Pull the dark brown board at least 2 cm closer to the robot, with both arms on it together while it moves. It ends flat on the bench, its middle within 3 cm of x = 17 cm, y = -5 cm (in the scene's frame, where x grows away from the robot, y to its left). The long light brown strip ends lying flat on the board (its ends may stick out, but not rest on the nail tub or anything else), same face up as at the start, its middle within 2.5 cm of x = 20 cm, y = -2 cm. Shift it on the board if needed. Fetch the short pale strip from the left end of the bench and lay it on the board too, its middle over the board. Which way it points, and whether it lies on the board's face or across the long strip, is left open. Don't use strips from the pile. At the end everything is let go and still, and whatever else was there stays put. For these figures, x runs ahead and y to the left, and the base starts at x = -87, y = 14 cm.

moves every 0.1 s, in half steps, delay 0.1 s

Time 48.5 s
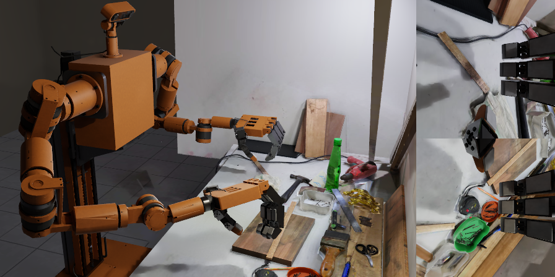C520 R530677553509598485414515548044e396641506 L558688727499599511591497541042e435669792 E500539

L509542588503494501500
L507530547
L504522522e488508457
L502516506e490508457
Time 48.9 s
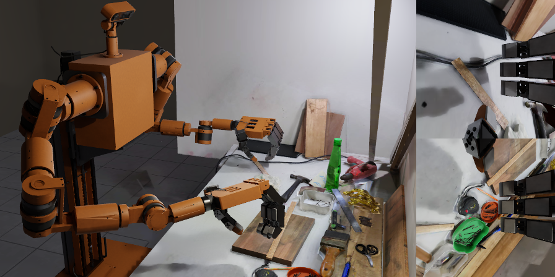C520 R531677554509598485414515548044e396641506 L559696741497599513590497543042e426670783 E500539

L500512500
L499508498
hold
hold
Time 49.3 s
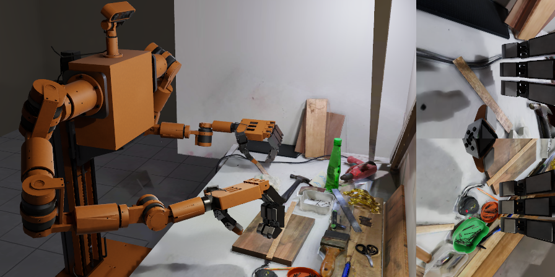C520 R531678554509598485414515548044e396641506 L559699741497599513590497543042e425671777 E500539

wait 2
L503504501
L503510501503498501500
L506522500505494502500
L509530501507494502500
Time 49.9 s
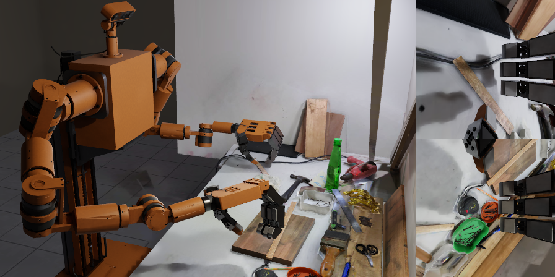C520 R531678554509598485414515548044e396641506 L560700741497599514590497544042e425672776 E500539

L506528500
L502524499
L500520500
L500518500
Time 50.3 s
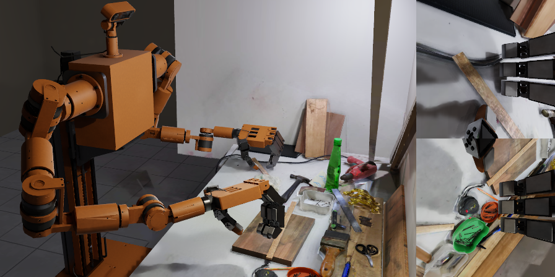C520 R531678554509598485414515548044e396641506 L561706741496598517589496546042e425673769 E500539

L500512500
L500500500
L500500500
L500512504
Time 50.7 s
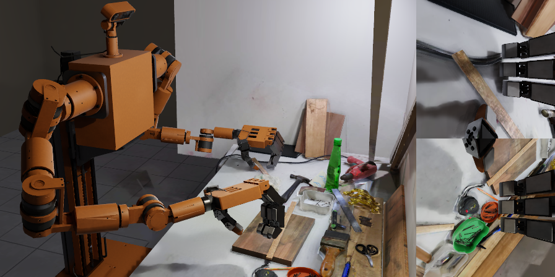C520 R531678554509598485414515548044e396641506 L561706741496599516589496546042e425673767 E500539

hold
hold
hold
L500500500502500499479
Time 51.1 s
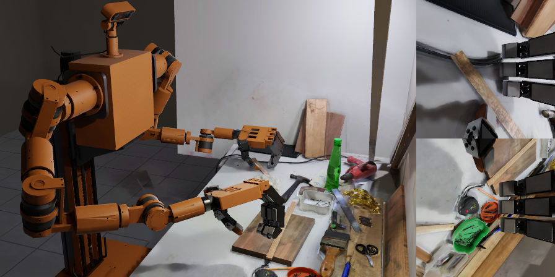C520 R531678554509598485414515548044e396641506 L562707741497599516589496546042e426673766 E500539

L500500500502500499479
hold
hold
hold
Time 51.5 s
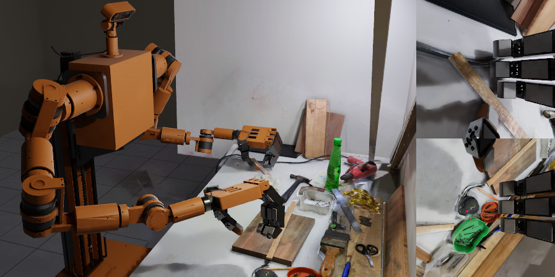C520 R531678554509598485414515548044e396641506 L561707741497599516589495546020e425673766 E500539

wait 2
L501494502
L501488502
L499482503
L498476505
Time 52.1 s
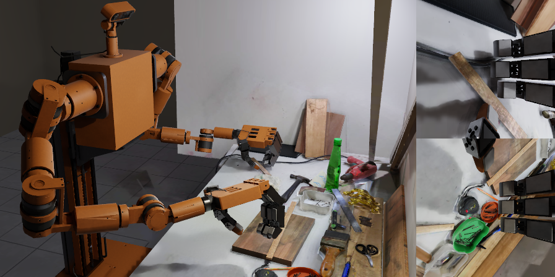C520 R531678554509598485414515548044e396641506 L561706742496599516589496546021e425673768 E500539

L498482505
L499488503
L501494502
hold
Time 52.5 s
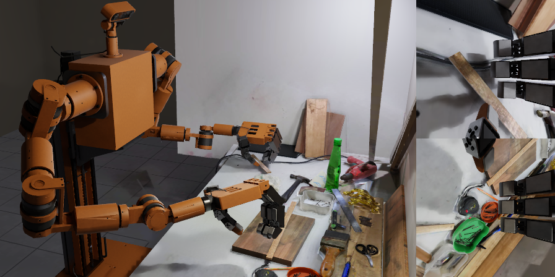C520 R531678554509598485414515548044e396641506 L561703742496599516589496546021e425672772 E500539

hold
hold
L496498500
L492498501
L483500500498502501500
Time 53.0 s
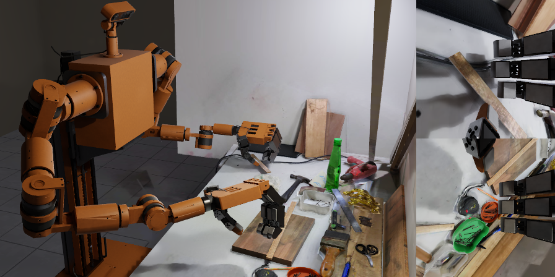C520 R531678554509598485414515548044e396641506 L561702742496599517589496546021e424672773 E500539

L475500501
L465498502496504500500
L458498501496506500500
L452500497496506500500
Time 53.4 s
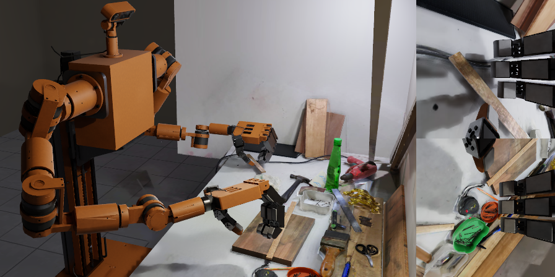C520 R531678554509598485414515548044e396641506 L554702743497599515590496544020e419670772 E500539

L447500494496506500500
L446498486496506500500
L445498478496508500500e457478475
L448500464498512501500
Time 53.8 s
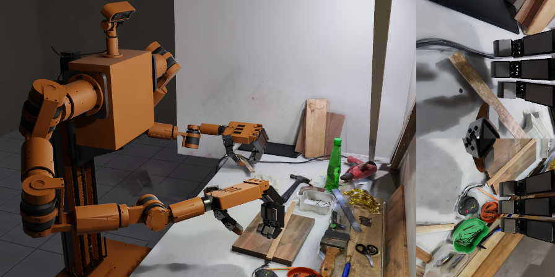C520 R531678554509598485414515548044e396641506 L543702740498599513592497539020e410666769 E500539

L453500453500514500500
L458500449500512500500
L459500447498512501500
L462500444498512501500
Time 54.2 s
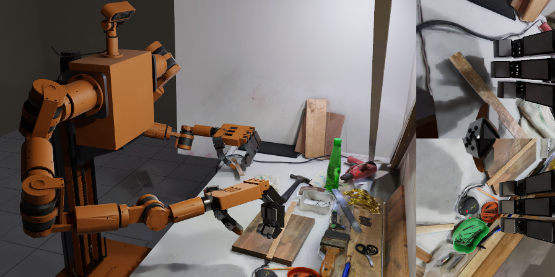C520 R531678554509598485414515548044e396641506 L534702731499599511595497531020e403662766 E500539

L464500443500512500500
L468498442500512500500
L471498440500510500500
L475500439500508500500
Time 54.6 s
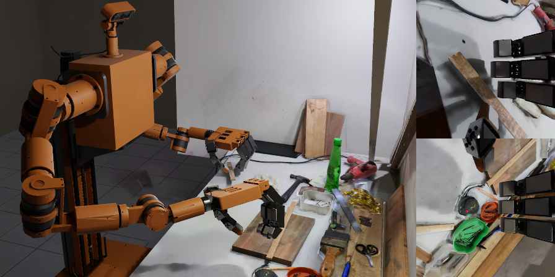C520 R531678554509598485414515548044e396641506 L526702718500599511597497522020e400660763 E500539

L477500438500506500500
L481500437500506500500
L483500436500506500500e500498494
L485498435500506500500e504500499
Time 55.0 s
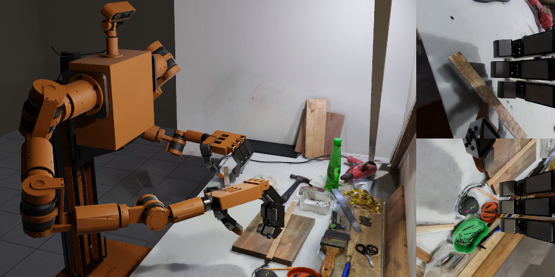C520 R531678554509598485414515548044e396641506 L521702704501599512598497517021e398658758 E500539

L484498433498506501500
L485498435500506500500
L485498435500506500500e508504493
L488498434500506500500e515508499
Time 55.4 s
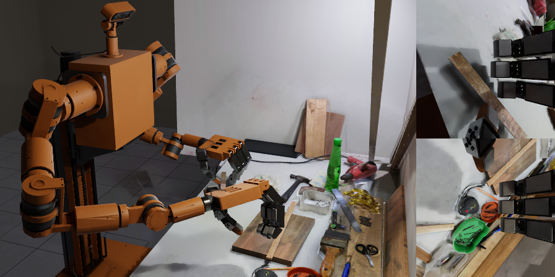C520 R531678554509598485414515548044e396641506 L518702690501599512599497513021e398657755 E500539

L492498433499508503500
L497496433500508500500
L501496434499506498500
L507496433500506500500
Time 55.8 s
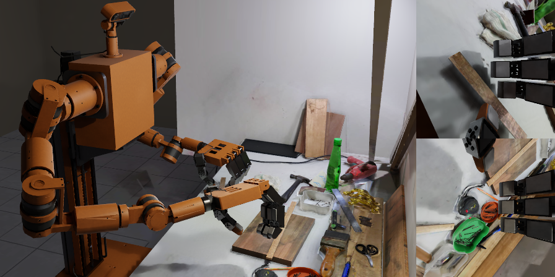C520 R531678554509598485414515548044e396641506 L516702676501599511600498507021e403660754 E500539

L510494435500506500500e544526499
L517492436500506500500e553530504
L519492435498508501500
L524492438501508497500
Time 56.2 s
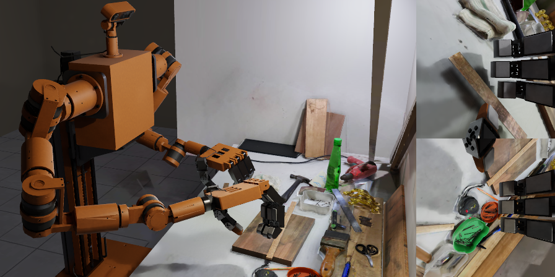C520 R531678554509598485414515548044e396641506 L519701662501599510600499503021e411664750 E500539

L526490437500506500500
L528490438500506500500
L529492440501508497500e570522487
L531492440499506498500e571518484
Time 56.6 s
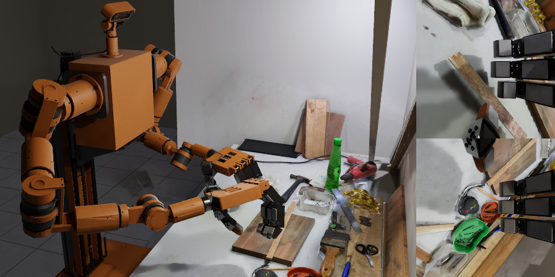C520 R531678554509598485414515548044e396641506 L524700648502599511600498497021e423669746 E500539

L533492439500506500500
L533492439498506501500
L536494442499506498500e549496454
L534494441500506500500
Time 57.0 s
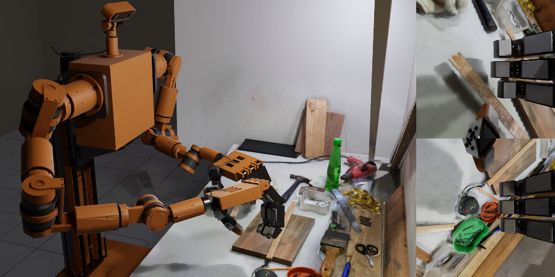C520 R531678554509598485414515548044e396641506 L530700636503599511600498493021e438671741 E500539

L536496442
L536496442500504500500
L536496442498506501500e552484455
L536496442499506498500
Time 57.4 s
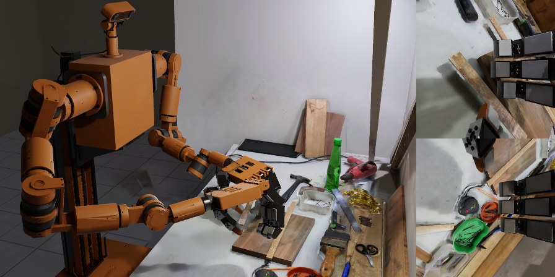C520 R531678554509598485414515548044e396641506 L538700623503599512599498489021e447669731 E500539

L535494440500506500500
L530500448498506501500
L527506458
L514510474
